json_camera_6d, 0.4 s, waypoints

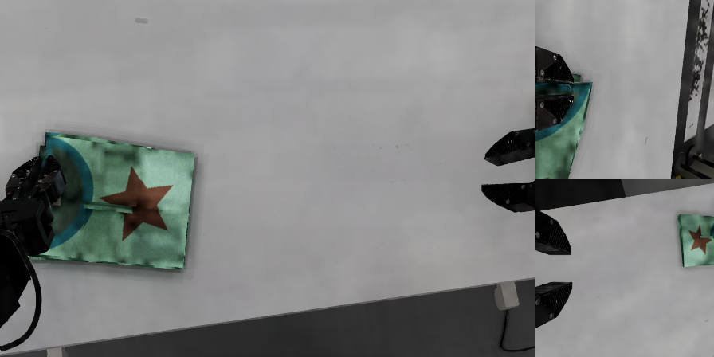R 279 -5 1033, -56 11 82, 20 -94 26, 31. L -305 -13 1162, 6 -56 82, 98 -10 -14, 12. Camera 1161, 0 -26 -96
{"right": {"position": [0.279, -0.005, 1.033], "rotation": [-0.806, -0.311, -0.505, 0.201, -0.944, 0.260], "gripper": 0.031}, "left": {"position": [-0.305, -0.013, 1.162], "rotation": [-0.165, -0.820, -0.547, 0.984, -0.104, -0.141], "gripper": 0.012}}

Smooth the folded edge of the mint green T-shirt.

{"right": {"position": [0.279, -0.005, 1.033], "rotation": [-0.806, -0.311, -0.504, 0.202, -0.944, 0.260], "gripper": 0.032}, "left": {"position": [-0.306, -0.004, 1.162], "rotation": [-0.170, -0.818, -0.549, 0.984, -0.111, -0.139], "gripper": 0.000}}
